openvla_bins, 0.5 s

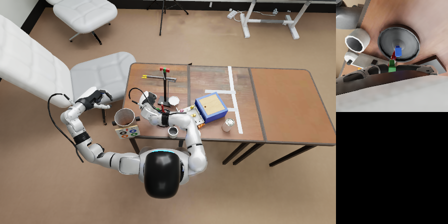R -70 -14 1080, 47 44 77, -49 -59 64, 11, tips -19 123 165, -20 144 169, -20 111 95, -39 113 88, -57 125 83. L -294 -47 946, 77 30 57, 1 -89 45, 25, tips 5 116 169, 5 154 172, 13 112 98, 34 115 95, 53 125 92. Camera 1067, 0 -49 -87

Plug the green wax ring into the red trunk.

128 128 130 128 128 127 19 128 128 128 128 128 128 128 128 128 128 128 128 128 128 128 128 128 128 128 128 128 74 128 128 128 128 128 128 128 128 128 128 128 128 128 128 128
